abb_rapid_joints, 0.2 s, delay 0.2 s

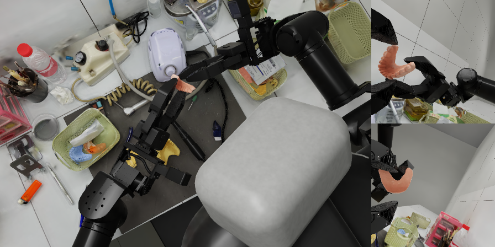R joints -7 -21 2 -95 -47 65 73, 357 -46 237, 4 98 17, 48 13 -87, 53. L joints -1 50 -45 -115 -47 -14 19, 347 -23 252, 50 -86 13, -16 -24 -96, 63. Camera 146 80 1064, 14 -8 -99, -51 -86 0
T_ROB_R: MoveAbsJ [-6.7,-20.6,2.3,-94.9,-46.9,64.5,72.9], vmax, fine, tool0;
T_ROB_R: g_MoveTo 52.5;
T_ROB_L: MoveAbsJ [-1.0,49.6,-44.9,-115.0,-46.8,-13.9,18.9], vmax, fine, tool0;
T_ROB_L: g_MoveTo 63.1;

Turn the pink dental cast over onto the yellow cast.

T_ROB_R: MoveAbsJ [-7.1,-19.3,2.6,-95.4,-47.2,65.2,71.8], vmax, fine, tool0;
T_ROB_R: g_MoveTo 12.4;
T_ROB_L: g_MoveTo 48.2;
